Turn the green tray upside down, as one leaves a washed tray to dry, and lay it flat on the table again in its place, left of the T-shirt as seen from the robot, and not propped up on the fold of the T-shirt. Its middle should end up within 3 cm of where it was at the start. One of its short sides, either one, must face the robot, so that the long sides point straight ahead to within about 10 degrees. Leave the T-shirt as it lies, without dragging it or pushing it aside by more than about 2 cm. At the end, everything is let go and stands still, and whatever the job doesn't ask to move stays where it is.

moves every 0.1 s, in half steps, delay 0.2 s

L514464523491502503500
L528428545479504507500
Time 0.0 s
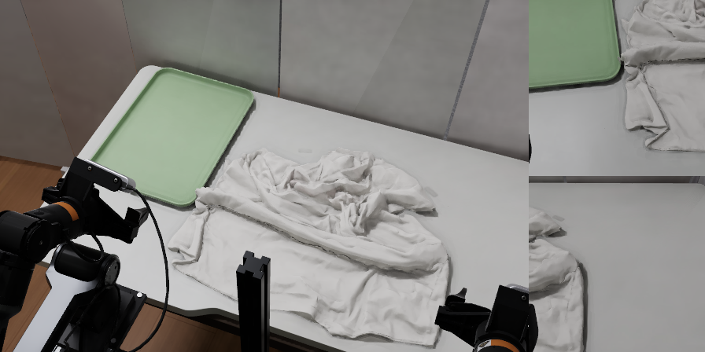C550 R584706368532552579594496465100 L439710415533561572590501457100

L539408578475506507500
L544408597475506502500
L538432599478506499500
L530452593482504498500
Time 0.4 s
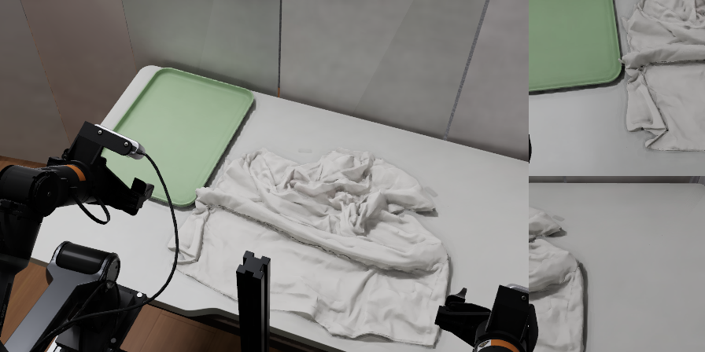C550 R584706368532552579594496465100 L442700422530571564590501456100

L524464589486506496500
L520478559490504495500
L515484563490502495500
L512488572489502493500
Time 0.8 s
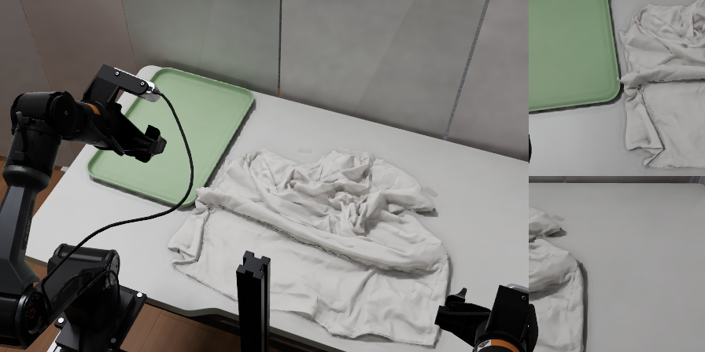C550 R584706368532552579594496465100 L446692437531577555589497454100

L513488587487502494500
L512490566492502494500
L508496567494500494500
L504500575493500492500
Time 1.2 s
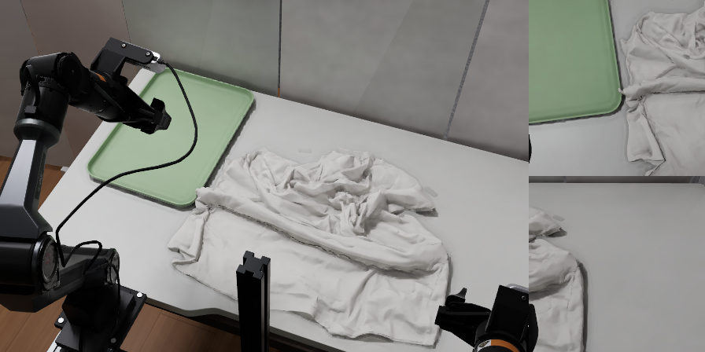C550 R584706368532552579594496465100 L447691448532581549588493454100

L503504588491500492500
L504502566494502494500
L502506567494500494500
L497512573493500492500
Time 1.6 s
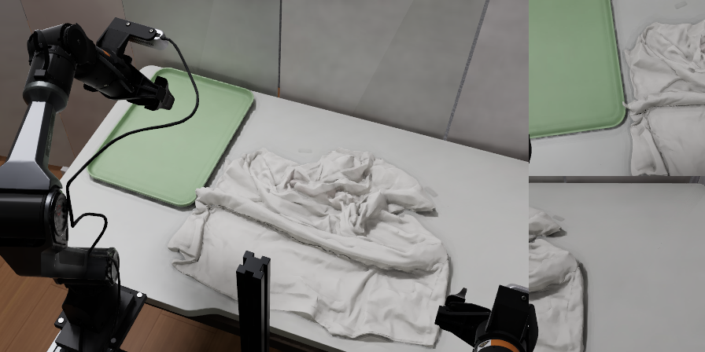C550 R584706368532552579594496465100 L447692460534583544588488455100

L496516586492500490500
L499512564495500491500
L496516563496500493487
L492522568496500493487
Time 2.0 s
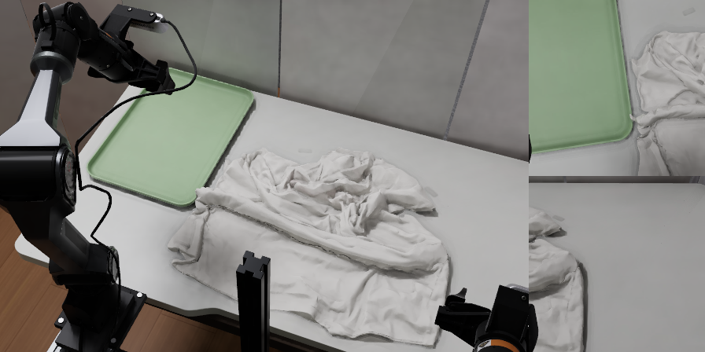C550 R584706368532552579594496465100 L446695471536585540588484455100

L487530580493500492493
L492522562495498491500
L490524558497498491487
L487530561497498491487
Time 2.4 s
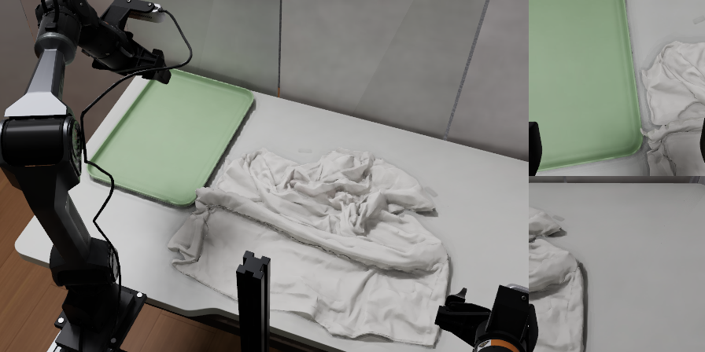C550 R584706368532552579594496465100 L444700481537585536588480456088

L483538573495498491493
L488530557497498492500
L486532553497498492486
L483538556497498491486
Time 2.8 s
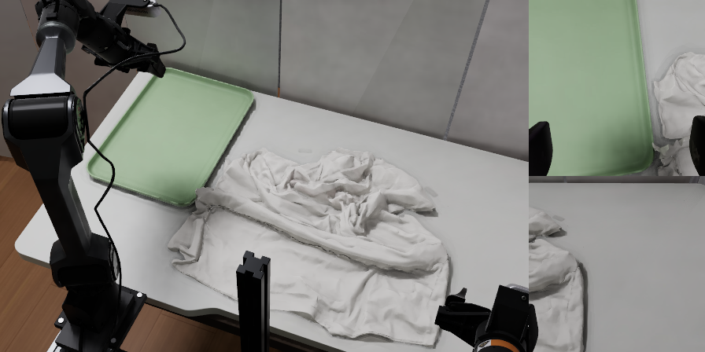C550 R584706368532552579594496465100 L441706490540586533587476458076

L478546567496498489493
L485534549497498491500
L485538548497498492487
L481542551497498492487
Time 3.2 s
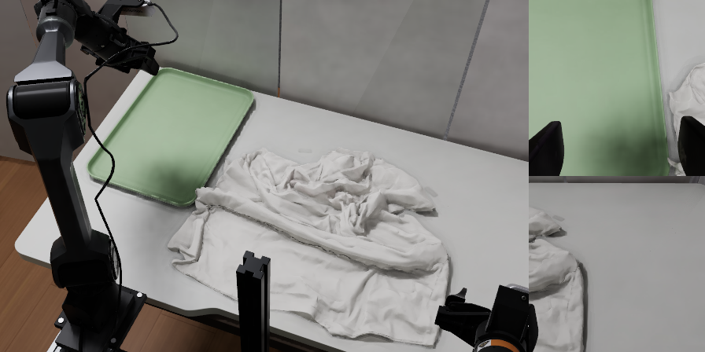C550 R584706368532552579594496465100 L437713499542585531587472460063

L476554559497498491492
L481540544499498490500
L479544539499496490487
L478548541499496490487
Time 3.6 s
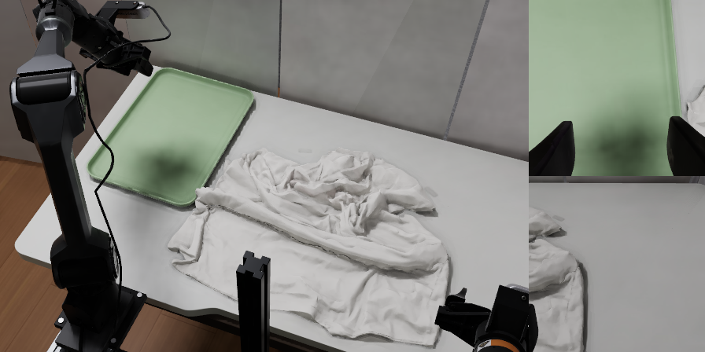C550 R584706368532552579594496465100 L434721506544585529586468461050

L474558549499496490493
L483544537499498492500
L480546534499498492486
L476552536499496490486
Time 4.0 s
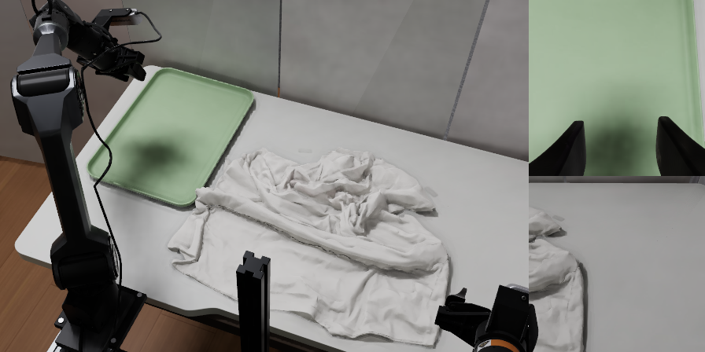C550 R584706368532552579594496465100 L429730512547584527586464463038

L471562539499496490493
L480548528499496492500
L479550526499496492500
L477554527499496490500
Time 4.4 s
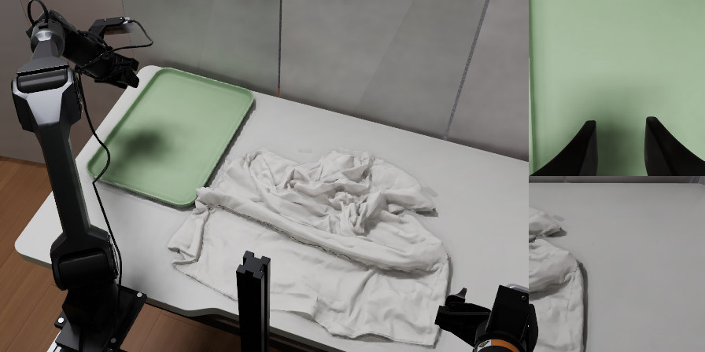C550 R584706368532552579594496465100 L425740516549583526585460465025

L474562530499496490500
L482550523499496492500
L483544518499496492500
L486536515502496493500
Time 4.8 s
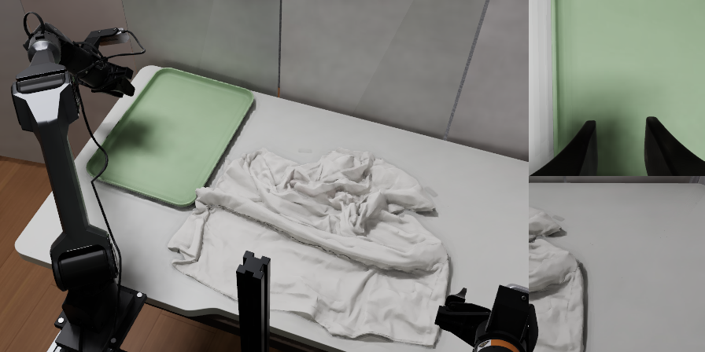C550 R584706368532552579594496465100 L421750520552582526584457468025

L488532515502498493500
L489528512502498493500
L493522511502498493500
L495516510502498495500
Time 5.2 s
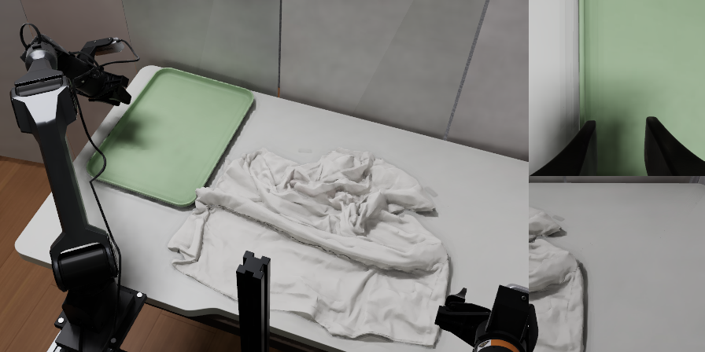C550 R584706368532552579594496465100 L418757521553581526584455469025

L495514510
L495512510501498496500
L497512510501498496500
L496512508500498494500
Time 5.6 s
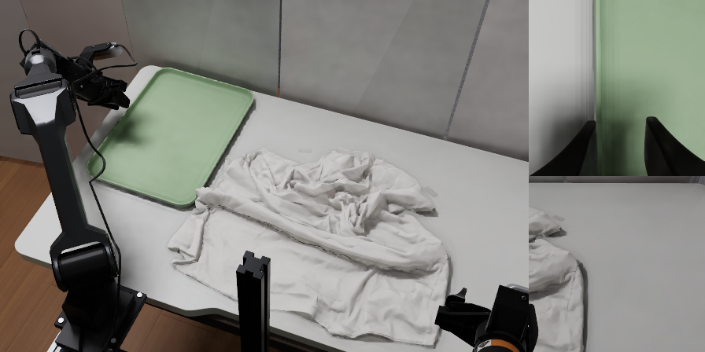C550 R584706368532552579594496465100 L417761522553580526584454470025

L500508506500498494500
L501502504
L505498502
L505496502
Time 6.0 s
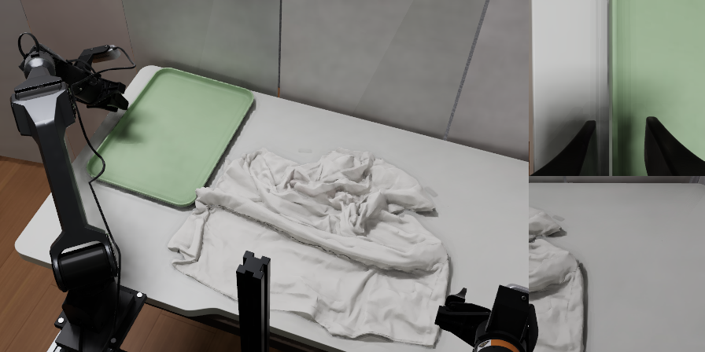C550 R584706368532552579594496465100 L415763523553580527584454471025

L505496502
L505496502
L504496501
L504498499
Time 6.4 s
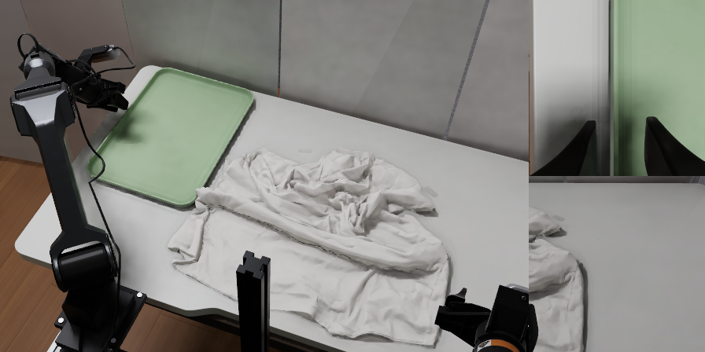C550 R584706368532552579594496465100 L415763523554580527584453471025

hold
hold
hold
hold
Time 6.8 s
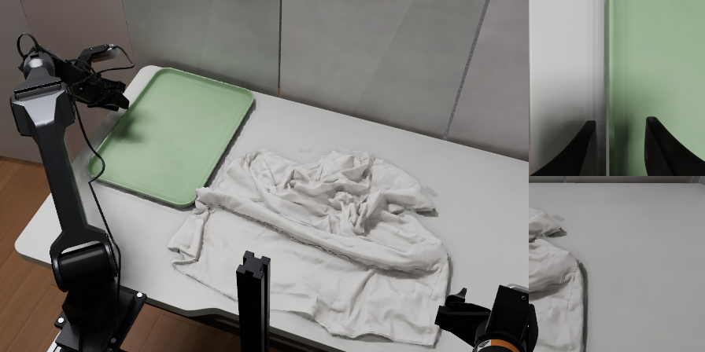C550 R584706368532552579594496465100 L416763523555579527583452471025

L503504503
L506508506
L506510506
L505512509500502500500
L508512510
L510510509
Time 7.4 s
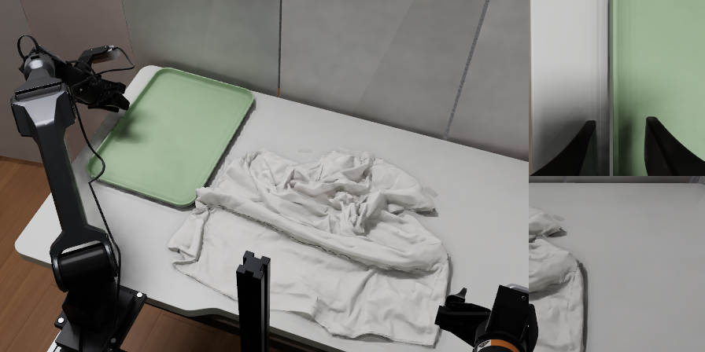C550 R584706368532552579594496465100 L416764524555579527583452471025

L513510508
L517512507
L515510507
L515512507
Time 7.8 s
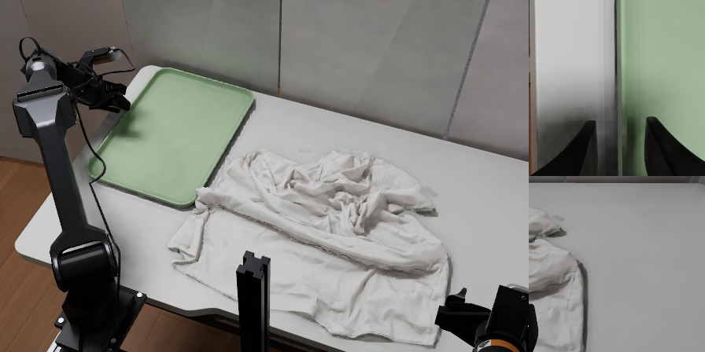C550 R584706368532552579594496465100 L416766525555579527583452470025

L516512509
L513508508
L511508509
L512508511
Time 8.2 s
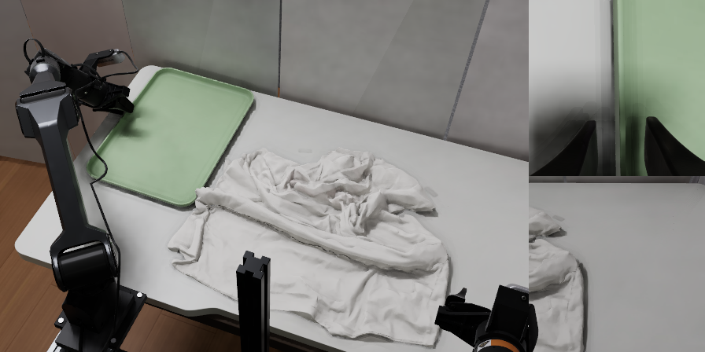C550 R584706368532552579594496465100 L418768525556579526582452469025

L510510511
L512512511
L500500500500500500500
L500500500
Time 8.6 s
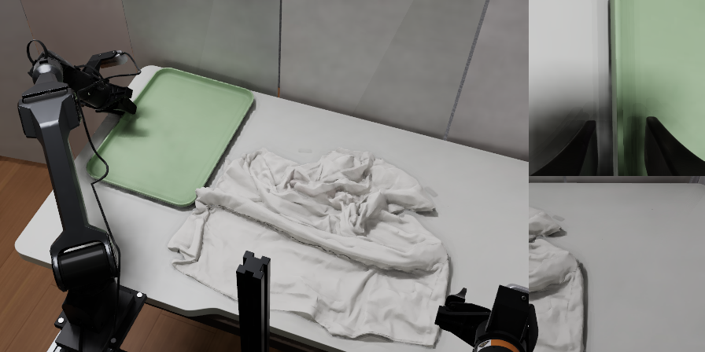C550 R584706368532552579594496465100 L419769526556579526582452469025

hold
hold
L502508499500500500493
L504514499500500500493
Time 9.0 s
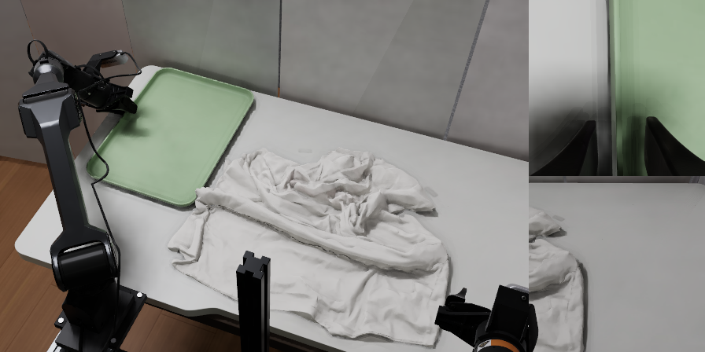C550 R584706368532552579594496465100 L419769526556578526582451469025

L502514499500500500490
L502510499500498500493
L502510499
L500508500
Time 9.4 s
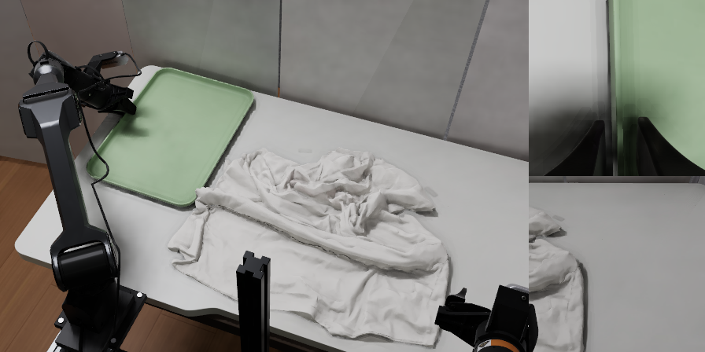C550 R584706368532552579594496465100 L419770526557578526581451469015

L499508498
L499508498
L499508498
L501508497
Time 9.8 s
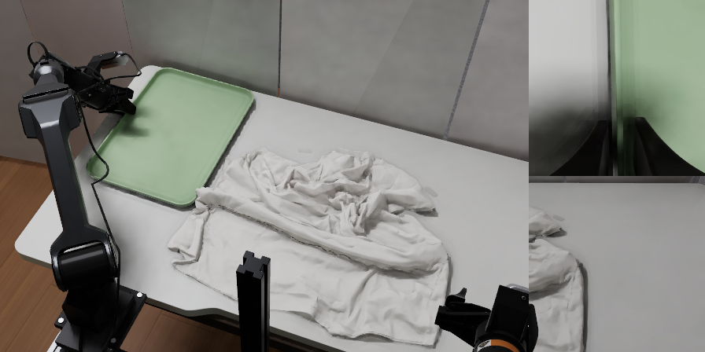C550 R584706368532552579594496465100 L419770526557578526581451469013

L501506497499502503488
L501506497499502503488
L501504497499502503492
L501504497498502501492
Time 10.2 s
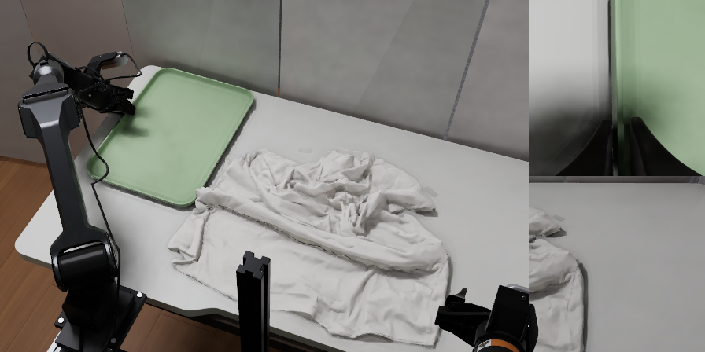C550 R584706368532552579594496465100 L419770526557578527581451469009

L501504497498502501492
L501492497
L500478500
L498460501501500504492
L499444503503500508492
L497412503508500516492
L495386504513500525492
L496368506516500528492
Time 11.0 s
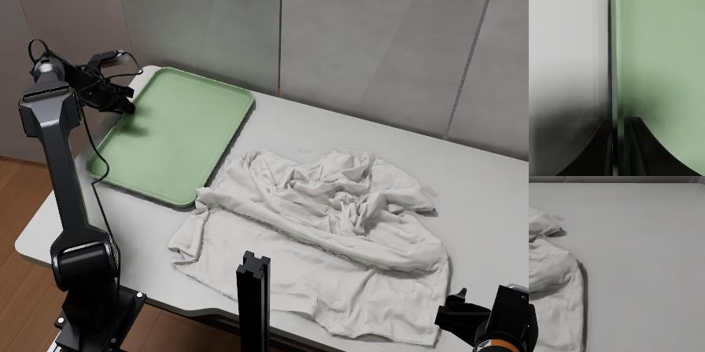C550 R584706368532552579594496465100 L419768526554580526583453469009

L495360510516498528492
L495358510515496526492
L495358510517494524492
L497390510513496514493
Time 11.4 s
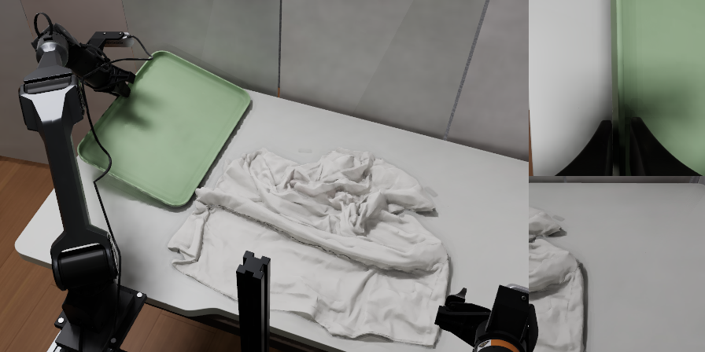C550 R584706368532552579594496465100 L418753526541587529589470465009

L499420509510496505493
L502444506508496497493
L504454505507496496493
L504454505507496496493
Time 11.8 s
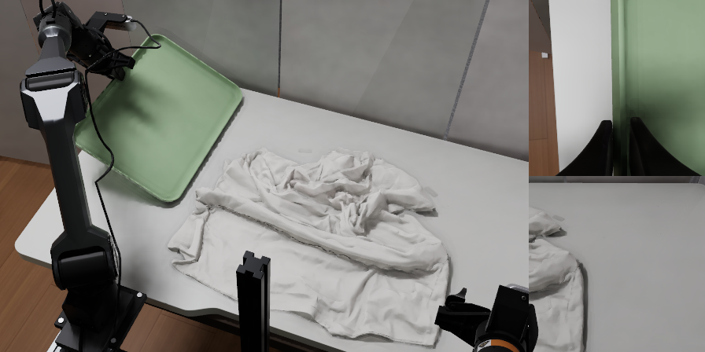C550 R584706368532552579594496465100 L417743527531589532591481464008

L504454505507496496493
L504458505505496496493
L504470505505498496493
L503482503
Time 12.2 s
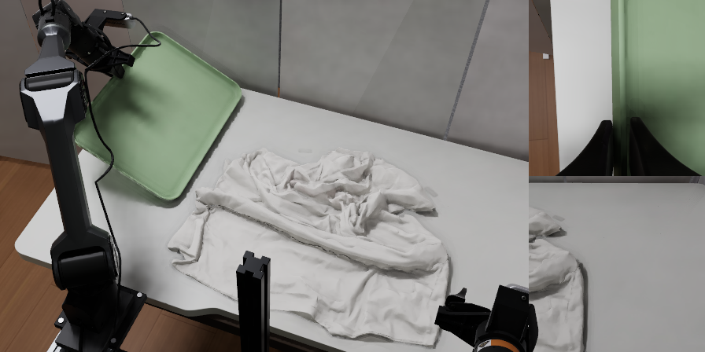C550 R584706368532552579594496465100 L417740527531589533591481464008

L503494501
hold
hold
hold
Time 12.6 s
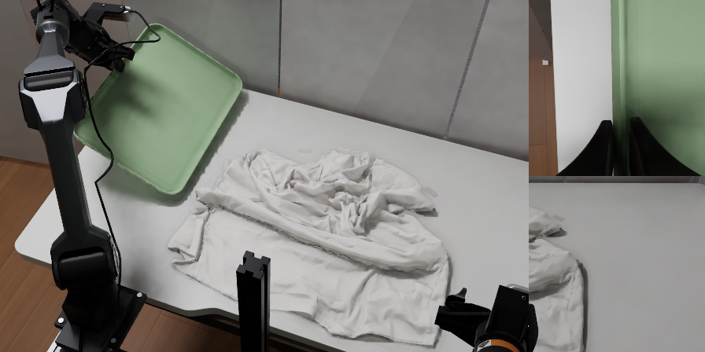C550 R584706368532552579594496465100 L418737527532588535591480465008

hold
hold
hold
hold
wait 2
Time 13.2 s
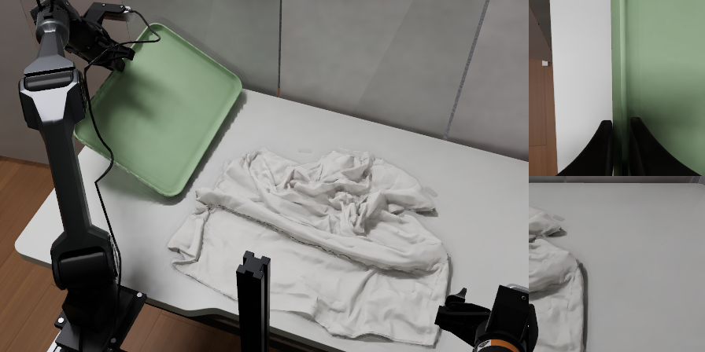C550 R584706368532552579594496465100 L418737527533588535591480464008

hold
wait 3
L498472501505500513493
L496444501510500528493
L496424501515498539493
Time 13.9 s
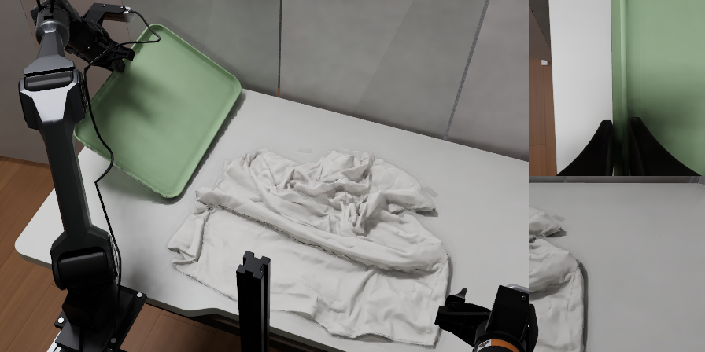C550 R584706368532552579594496465100 L418737527532588535591481464008

L498418505517500545493
L500422506520498546493
L501428504518498547493
L505430502520498546493
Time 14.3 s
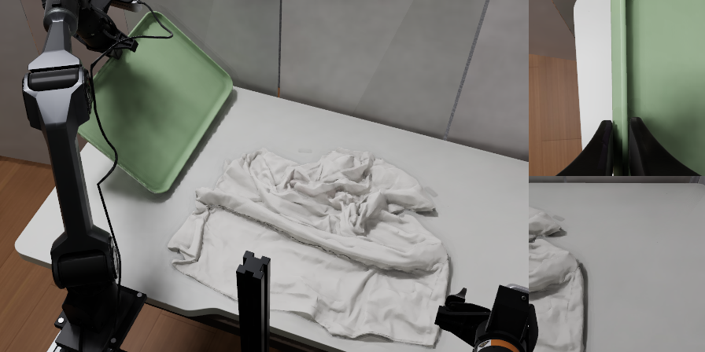C550 R584706368532552579594496465100 L418725527516590540593500462008

L507430502520498546493
L511434502522498547493
L515434501522498547493
L520440502523500549493
